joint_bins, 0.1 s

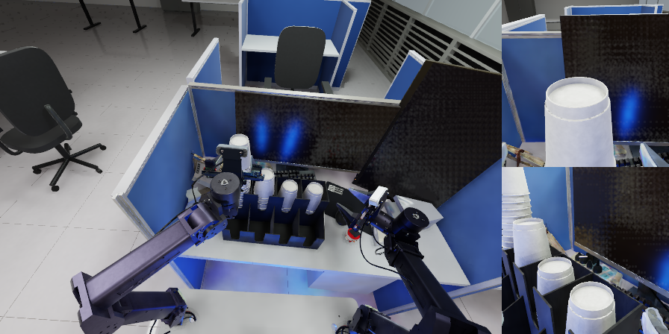R joints -18 69 38 30 -67 -2, 337 -247 290, 65 76 -1, 76 -65 -2, 88. L joints -46 72 74 -2 -45 2, 353 130 433, 100 -2 -2, -2 -100 -1, 87. Camera -83 69 869, 68 3 -74, 7 -100 3

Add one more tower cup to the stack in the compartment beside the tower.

128 128 128 128 128 128 255 131 131 131 128 131 128 254
